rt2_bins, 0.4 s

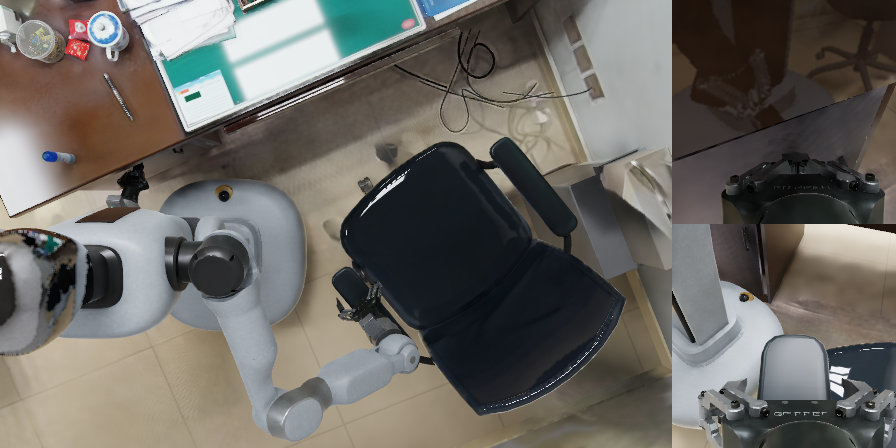R -138 -455 -52, 45 39 -80, 66 -75 0, 101. L 239 202 -233, 80 -4 -60, -5 -100 0, 0. Camera 132 -467 1597, -6 3 -100, -1 -100 -3

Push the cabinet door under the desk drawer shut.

0 129 129 124 128 128 128 0 134 130 128 128 128 128 255
